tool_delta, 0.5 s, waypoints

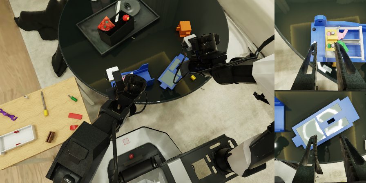R 193 591 332, -21 82 54, 93 -1 37, 30. L -80 644 266, -27 65 71, 94 2 34, 26. Camera 742, 0 94 34, 100 0 0

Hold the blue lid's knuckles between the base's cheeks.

R500500500500499500499 L500510496497500499499
